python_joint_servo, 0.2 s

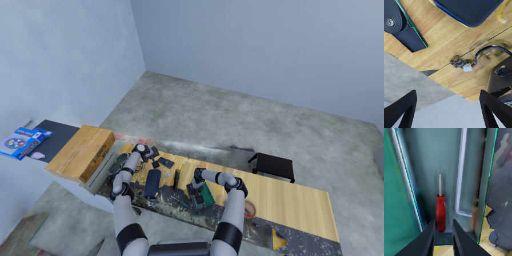R joints -76 20 -98 -73 -50 -43 -32, 395 -66 29, -1 1 -100, -30 95 1, 19. L joints -68 24 -55 -46 -53 -41 -56, 614 242 159, 29 17 -94, -51 86 0, 69. Camera -70 -44 1184, 68 -2 -73, -4 -100 -2
right.servo_j([-1.320, 0.348, -1.716, -1.280, -0.866, -0.754, -0.557])
right.gripper.move(0.019)
left.servo_j([-1.192, 0.426, -0.961, -0.799, -0.926, -0.710, -0.979])
left.gripper.move(0.069)

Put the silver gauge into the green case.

right.servo_j([-1.407, 0.386, -1.713, -1.326, -0.809, -0.801, -0.576])
left.gripper.move(0.070)
